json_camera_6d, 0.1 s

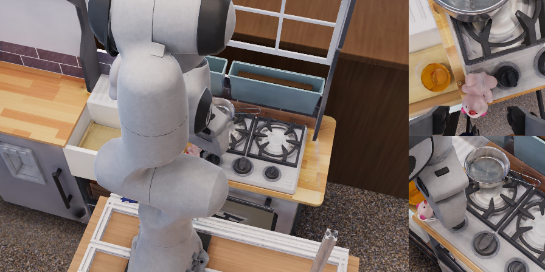R -34 30 1381, -2 69 72, 85 40 -36, 63. Camera 1194, 0 -58 -81
{"arm": {"position": [-0.034, 0.030, 1.381], "rotation": [0.534, -0.603, 0.593, 0.845, 0.396, -0.358], "gripper": 0.063}}

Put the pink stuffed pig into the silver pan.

{"arm": {"position": [-0.033, 0.038, 1.392], "rotation": [0.535, -0.604, 0.591, 0.845, 0.397, -0.359], "gripper": 0.064}}
